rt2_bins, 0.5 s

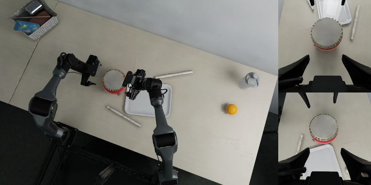R 377 48 129, 0 52 -85, 100 -2 0, 100. L 362 243 126, 12 -45 -89, -99 -12 -8, 100. Camera 120 -106 1387, 18 8 -98, 37 -93 0

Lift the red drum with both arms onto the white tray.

0 128 130 127 128 128 129 0 129 128 127 126 128 127 2
